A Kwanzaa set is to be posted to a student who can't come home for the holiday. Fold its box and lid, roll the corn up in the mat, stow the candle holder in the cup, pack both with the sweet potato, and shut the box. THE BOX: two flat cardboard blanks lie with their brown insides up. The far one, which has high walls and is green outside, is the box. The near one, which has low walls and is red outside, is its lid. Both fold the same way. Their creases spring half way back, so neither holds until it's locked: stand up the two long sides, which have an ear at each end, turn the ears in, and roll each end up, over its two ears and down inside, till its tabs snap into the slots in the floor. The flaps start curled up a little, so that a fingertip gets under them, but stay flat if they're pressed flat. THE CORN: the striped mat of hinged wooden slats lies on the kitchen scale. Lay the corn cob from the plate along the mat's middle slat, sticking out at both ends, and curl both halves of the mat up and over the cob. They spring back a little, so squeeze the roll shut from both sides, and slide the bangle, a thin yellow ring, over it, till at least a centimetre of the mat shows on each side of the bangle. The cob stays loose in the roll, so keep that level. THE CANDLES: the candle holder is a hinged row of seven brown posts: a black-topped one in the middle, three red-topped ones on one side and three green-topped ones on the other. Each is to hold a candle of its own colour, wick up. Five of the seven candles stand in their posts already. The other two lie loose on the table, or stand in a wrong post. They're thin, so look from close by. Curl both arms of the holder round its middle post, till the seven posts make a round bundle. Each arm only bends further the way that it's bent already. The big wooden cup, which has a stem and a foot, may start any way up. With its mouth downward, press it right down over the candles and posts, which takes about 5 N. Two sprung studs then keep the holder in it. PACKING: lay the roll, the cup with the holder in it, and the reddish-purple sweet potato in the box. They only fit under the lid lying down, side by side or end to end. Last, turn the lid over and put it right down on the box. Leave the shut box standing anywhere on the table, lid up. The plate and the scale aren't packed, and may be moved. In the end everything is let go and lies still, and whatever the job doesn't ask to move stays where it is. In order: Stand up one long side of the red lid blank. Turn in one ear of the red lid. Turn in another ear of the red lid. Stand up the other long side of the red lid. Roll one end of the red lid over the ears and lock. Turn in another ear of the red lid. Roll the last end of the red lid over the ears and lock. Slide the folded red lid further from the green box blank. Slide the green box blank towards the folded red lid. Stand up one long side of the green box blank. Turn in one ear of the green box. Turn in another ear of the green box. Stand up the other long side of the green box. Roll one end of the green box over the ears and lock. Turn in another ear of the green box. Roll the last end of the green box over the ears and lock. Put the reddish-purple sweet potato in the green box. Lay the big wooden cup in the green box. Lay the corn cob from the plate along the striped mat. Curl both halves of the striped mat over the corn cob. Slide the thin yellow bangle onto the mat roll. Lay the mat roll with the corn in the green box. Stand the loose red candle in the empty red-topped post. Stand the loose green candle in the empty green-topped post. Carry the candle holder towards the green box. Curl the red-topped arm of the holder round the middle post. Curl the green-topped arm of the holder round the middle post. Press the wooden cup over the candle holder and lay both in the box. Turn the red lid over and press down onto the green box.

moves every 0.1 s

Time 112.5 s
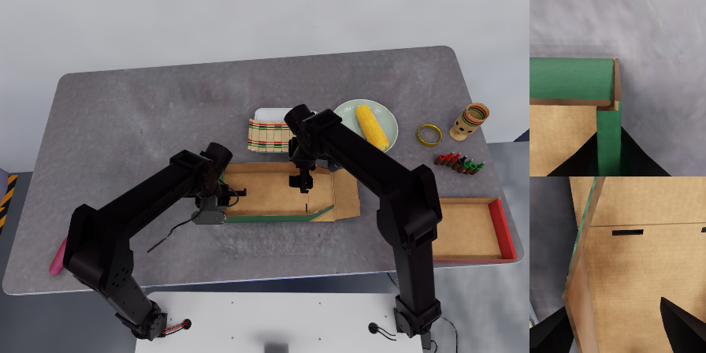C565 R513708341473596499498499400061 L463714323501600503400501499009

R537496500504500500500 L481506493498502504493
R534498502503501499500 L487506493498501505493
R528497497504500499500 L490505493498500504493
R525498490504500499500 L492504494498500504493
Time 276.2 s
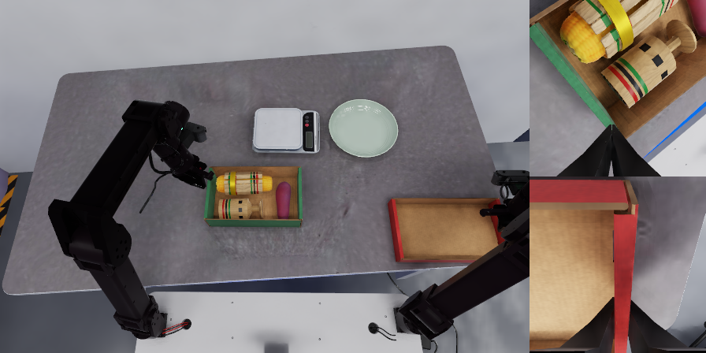C565 R646716302498596473600501498008 L455691328532592477580460454000

L490496506493481493500
L489496505492481493500
L489496504491481493500
L489496505491481493500
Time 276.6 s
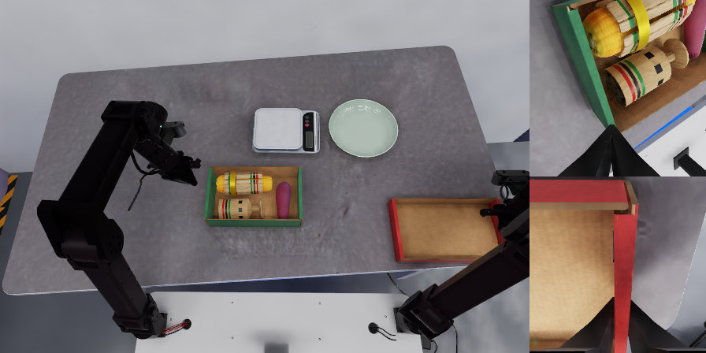C565 R646716302499596473600501498008 L450689329546586477584450479000

L494498503494488496500
L495498503495489497500
L495498503495489496500
L493498504495488496500
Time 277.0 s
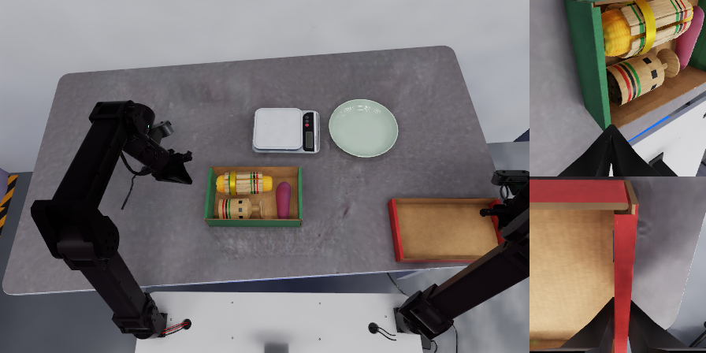C565 R646716302499596473600501498008 L448689330552582478583445493000

L496499503497493497500
L497499503497493497500
L496499503496492497500
L493499503495490497500
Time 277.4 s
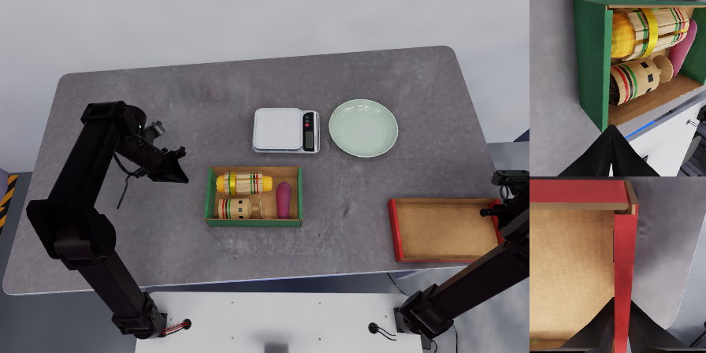C565 R646716301498596473600501498008 L445688330558579480581442506000

L494499503496491497500
L497500502497494498500
hold
hold
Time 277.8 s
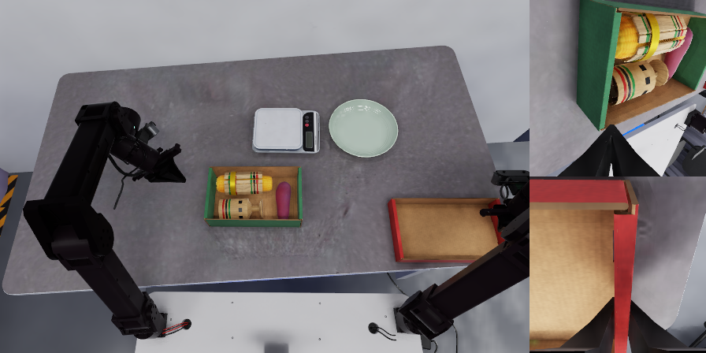C565 R646716301498596473600501498008 L444688330561577481579440513000

hold
hold
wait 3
R499477500501500502492
R499454500501500505492
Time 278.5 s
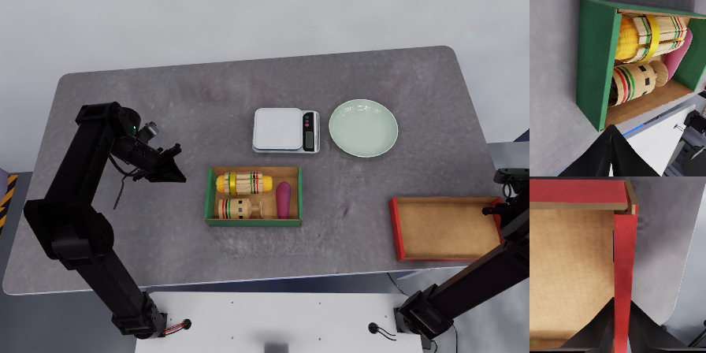C565 R647711302498596473600501498008 L444688330561577482579440513000

R490446502503500506492
R478453503505500507492
R467470508508500506492
R464481513512500504492
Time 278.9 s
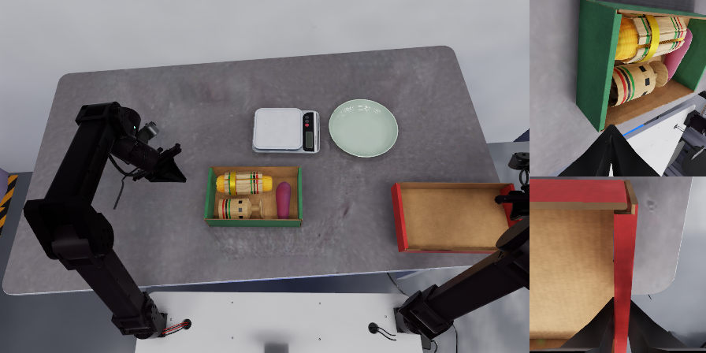C565 R640694304494598480600506498008 L444688331561577482579440513000

R464488515512501503492
R466489517513501501492
R465490518514501500492
R464490519515502500492
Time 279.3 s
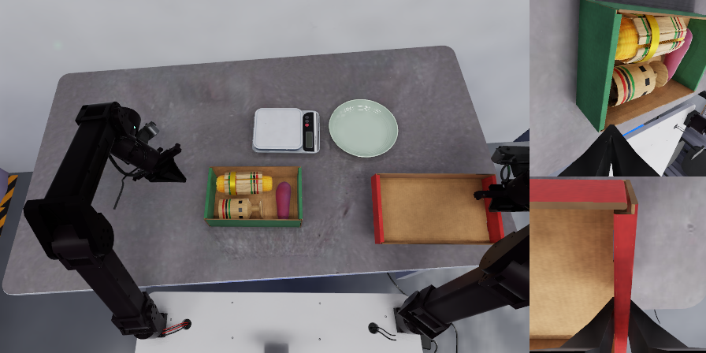C565 R626690308493600495600507499008 L444688331561577482579440513000

R477494514511502501492
R478494514510502501492
R472493516512502500492
R464489519515501501492
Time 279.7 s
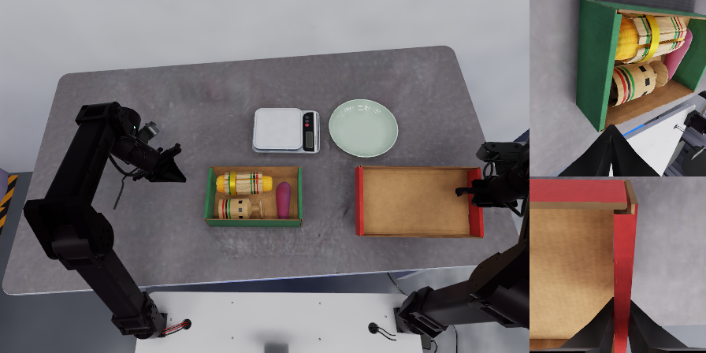C565 R617688312494600505600506498008 L444688331561577482579440513000

R476492515511501501492
R478493515511501501492
R472492517512502500492
R465488520515501501492
